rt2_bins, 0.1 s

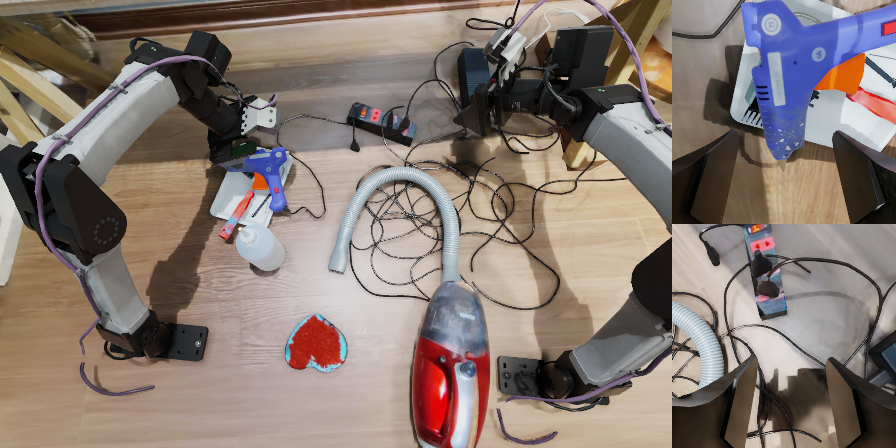R 507 -205 160, 46 73 -51, 85 -53 0, 57. L 418 272 100, 5 -33 -94, -99 -11 -1, 77. Camera 58 -3 720, 31 7 -95, 9 -99 -4

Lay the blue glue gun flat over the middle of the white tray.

0 128 128 128 128 128 128 86 121 134 132 128 126 128 28
